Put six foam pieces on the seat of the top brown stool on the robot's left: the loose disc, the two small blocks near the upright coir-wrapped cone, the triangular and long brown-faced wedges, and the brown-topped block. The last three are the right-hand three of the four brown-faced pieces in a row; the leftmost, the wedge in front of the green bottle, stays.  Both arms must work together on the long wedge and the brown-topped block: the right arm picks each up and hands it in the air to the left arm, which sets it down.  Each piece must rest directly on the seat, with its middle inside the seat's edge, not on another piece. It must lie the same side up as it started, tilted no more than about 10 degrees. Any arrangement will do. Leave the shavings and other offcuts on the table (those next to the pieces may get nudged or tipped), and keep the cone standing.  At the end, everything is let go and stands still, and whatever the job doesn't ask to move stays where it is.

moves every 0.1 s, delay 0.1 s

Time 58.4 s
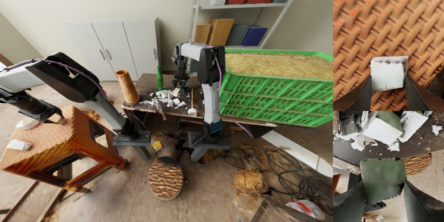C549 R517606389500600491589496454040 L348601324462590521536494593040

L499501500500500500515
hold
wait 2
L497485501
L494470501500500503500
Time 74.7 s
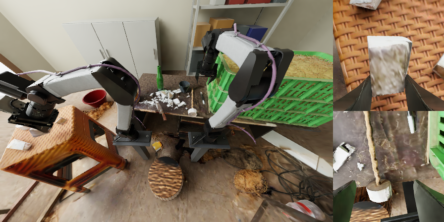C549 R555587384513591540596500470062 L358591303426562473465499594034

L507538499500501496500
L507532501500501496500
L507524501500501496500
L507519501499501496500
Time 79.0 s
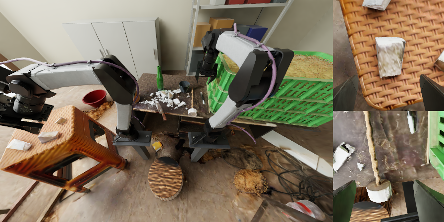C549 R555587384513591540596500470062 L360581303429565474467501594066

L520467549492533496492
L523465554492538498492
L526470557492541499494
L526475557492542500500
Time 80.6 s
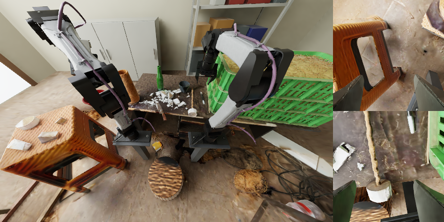C549 R555587384513591540596500470062 L398563364465577553593521531054

L547494541498543503500
L548494539498543504500
L551495537499543504500
L553496536499543504500
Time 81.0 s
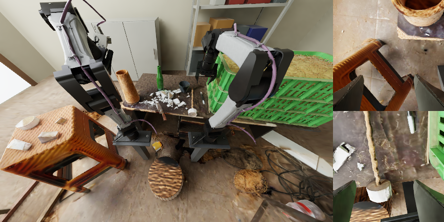C549 R555587384513591540596500470062 L412561377489579560596523488054

L554499534499543504500
L554502534499543503500
L554508533499543503500
L554512532498543504500
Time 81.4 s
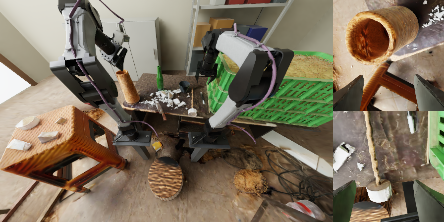C549 R555587384513591540596500470062 L430560389515581557578526444054

L552522531496543504500
L550528532496543504500
L546541533494543504500
L544549532493543504500
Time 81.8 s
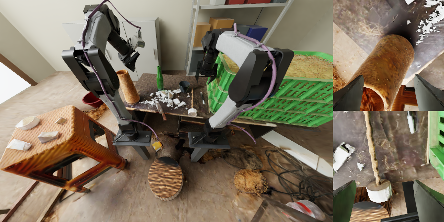C549 R555587384513591540596500470062 L445568400532585542547523415054

L540560529492543502500
L537566526492543501500
L534572520492541499500
L533576515492540498500
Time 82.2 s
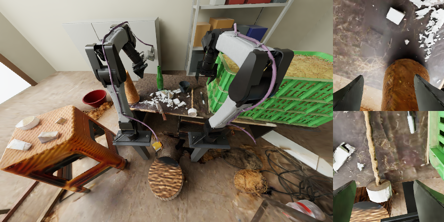C549 R555587384513591540596500470062 L454585409540590519514514402054

L529574508493534496500
L525573502493528496500
L519560495495519496500
L515548492497513496500
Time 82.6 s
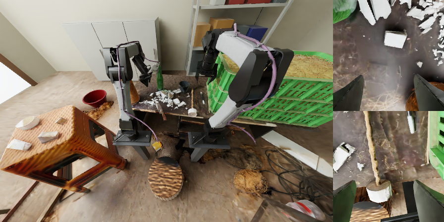C549 R555587384513591540596500470062 L461610415543590496480505402054

L513529490497508496500
L512518490496506497500
L511513491497504497500
L511513491496504497500
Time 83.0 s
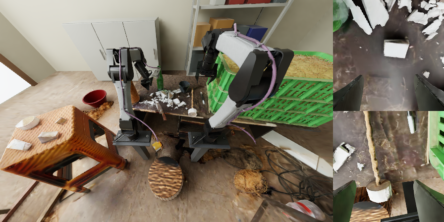C549 R555587384513591540596500470062 L462617415543590494474506404054

L511512491496503497500
L511512490496503497500
L511512490496503497500
L510512490496503497500
L510512490496503498500
L510512490496503498500
L510512490496503498500
L510512490496503498500
L510512490496503498500
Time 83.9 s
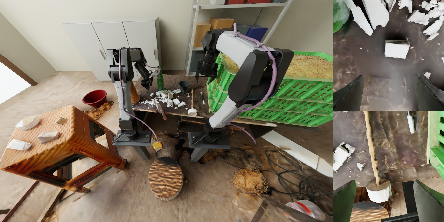C549 R555587384513591540596500470062 L462617416544590494474506404054

L509509493497503498500
L506506496498502498500
L503504498
L501503498
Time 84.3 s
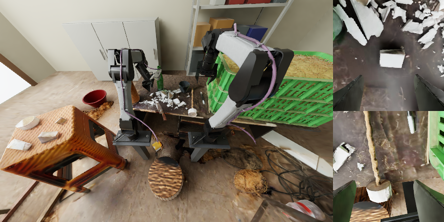C549 R555587384513591540596500470062 L464619414545589490471504404054

L501503498
L501503499
L501502499
L501502499
L501502499
L501502499
L501502499
L501502499
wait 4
L500507500500502500500
L500514500500504500500
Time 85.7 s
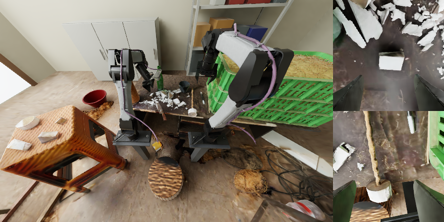C549 R555587384513591540596500470062 L464620413545588489471504404054

L499520500500504500500
L499521500500504501500
L499515500
L499511500
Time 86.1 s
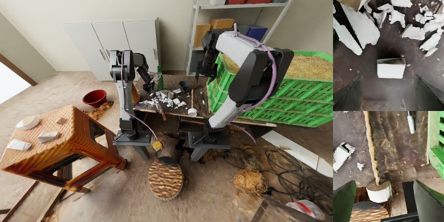C549 R555587384513591540596500470062 L465626413545588487467503406054

L499510500
L498510500
L498510500
L498506500
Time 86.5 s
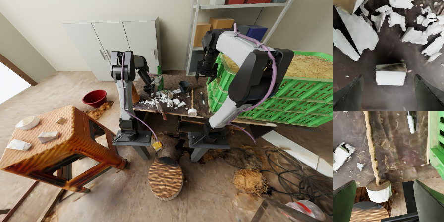C549 R555587384513591540596500470062 L465630413545588487466504406054

L498506500
L498507501
L498508501
L498506500
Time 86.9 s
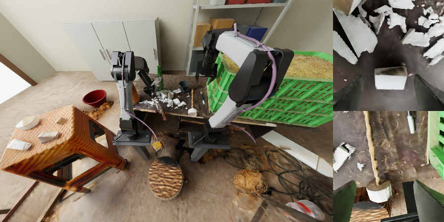C549 R555587384513591540596500470062 L465632413545588487466504406054

L498503500
L498500501
L498500501
L498500501
L498500501
L498500501
L498500501
L498500501
L498500501
L498500501
L498500501
hold
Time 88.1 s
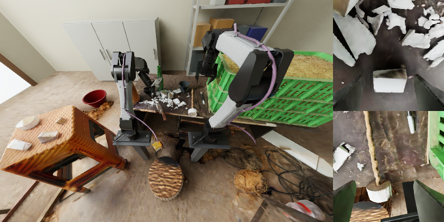C549 R555587384513591540596500470062 L465633413545588487466503406054

hold
hold
hold
hold
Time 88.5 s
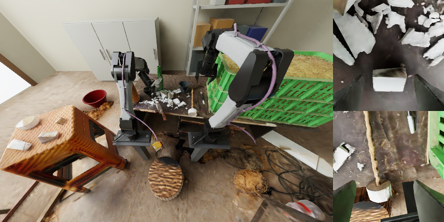C549 R555587384513591540596500470062 L464633413544589487466503406054

L500499501500500499495
L500499501500500499495
L500499501500500499492
L500499501500500500492
L500499501500499500492
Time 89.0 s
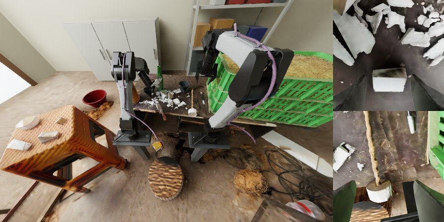C549 R555587384513591540596500470062 L464634413544589487466503406045

L500499501500499500492
L500498501500499500492
L500498501500499500492
L500498501500499500492
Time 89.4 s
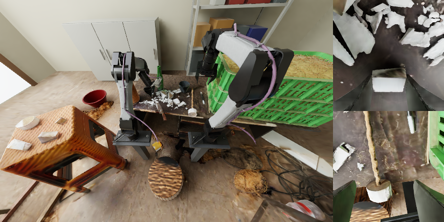C549 R555587384513591540596500470062 L464634413544589487466503406034

L500498501500499500492
L500498501500499500492
L500499501500499500492
L500498501500500499495
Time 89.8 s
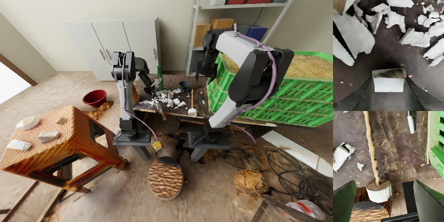C549 R555587384513591540596500470062 L464634413544589487466503406030

L500498501500500499506
L500499502
L501499502
L501499502
L501499502
L501499502
L500498502
L500498502
L501498502
L502498502
L501498502
L501498502
L501498502
L501498502
L501498502
L502498502
L502499502
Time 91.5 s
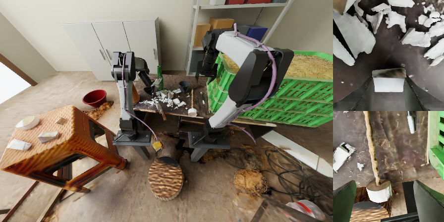C549 R555587384513591540596500470062 L464634413544589487466503406030

L501499501
hold
L501498501
L502498501
L502499500
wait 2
L501488500
L501477500
L500457497502496500500
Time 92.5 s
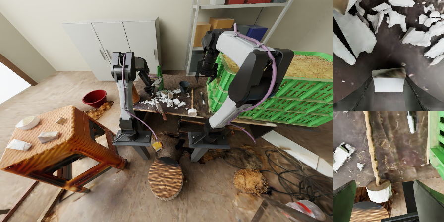C549 R555587384513591540596500470062 L464632413544589486466502406030

L499442495504493501500
L496425485506486502500
L493411480510480503500
L489410469509474503500
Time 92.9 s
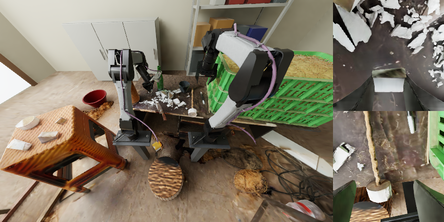C549 R555587384513591540596500470062 L464618410545589489473502404030

L484418459507470503500
L477433450504465503500
L470445444501462502500
L460458445499458501500
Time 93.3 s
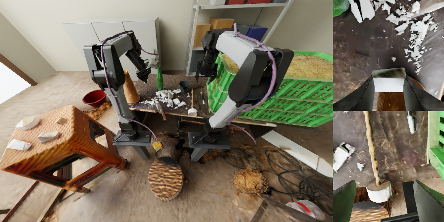C549 R555587384513591540596500470062 L461590399544589512499514401030

L456467448499456501500
L453479454498455501500
L452487458497456500500
L450494463497456500500
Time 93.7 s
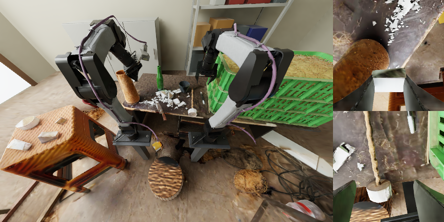C549 R555587384513591540596500470062 L448577384536588531540516410030

L450498466497457500500
L449500468496457500500
L449501469496457500500
L448503470496458500500
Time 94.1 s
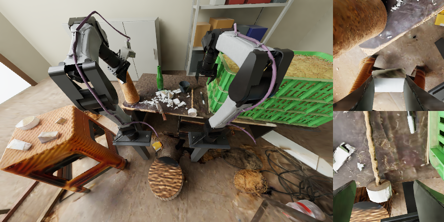C549 R555587384513591540596500470062 L432574376521587544576514436030

L447503470496458499500
L445503469495458499500
L444502469495459499500
L441500468495459499500
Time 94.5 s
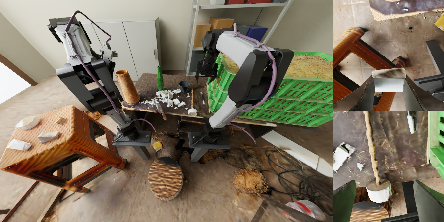C549 R555587384513591540596500470062 L414574368503589546596511474030

L439497466496459500500
L439495462497460501500
L440495458497460501500
L439496456497460502500
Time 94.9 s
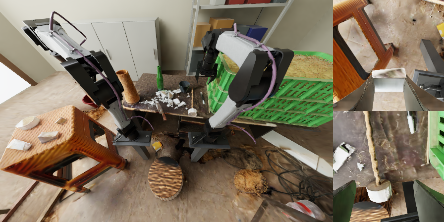C549 R555587384513591540596500470062 L394575358487591540598507517030

L438497456497459502500
L436499456498459502500
L435501456498459502500
L434506455499458502500
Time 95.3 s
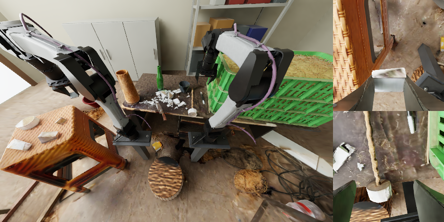C549 R555587384513591540596500470062 L373575346473591530583507555030

L433509455499458502500
L434514452500458502500
L435518451500458502500
L440525449500459503500
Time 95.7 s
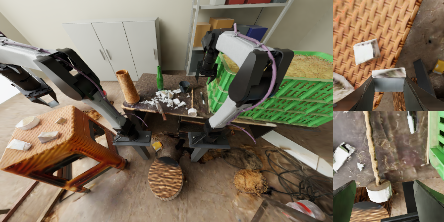C549 R555587384513591540596500470062 L349580334463591518554506584030

L443529449500460503500
L457534455500466502500
L468537462500472502500
L485532474499481501500
